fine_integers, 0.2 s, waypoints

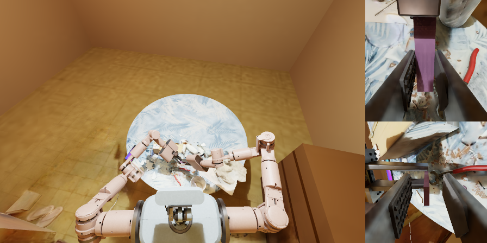R 411 -41 153, 37 60 -71, -36 -61 -71, 32. L 431 0 122, -35 -61 -71, -87 50 0, 18. Camera -69 -9 1258, 62 -1 -78, -2 -100 0
41080,-4122,15344,-22901,6285,-2747,3199,43126,33,12209,12049,-20918,5015,1846

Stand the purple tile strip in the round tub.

40985,-4112,15268,-22905,6299,-2737,665,43126,11,12193,12049,-20918,5015,0
